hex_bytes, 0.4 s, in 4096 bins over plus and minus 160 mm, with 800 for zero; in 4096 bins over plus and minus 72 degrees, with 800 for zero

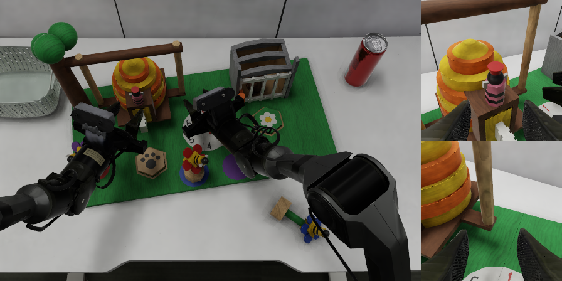R -31 797 458, -53 36 77, 83 3 56, 41. L -165 727 390, 34 35 87, 93 0 -36, 42. Camera 889, 0 91 41, 100 0 0

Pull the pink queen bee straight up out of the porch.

7F37FA80F80A8067FC981800800800800800800951
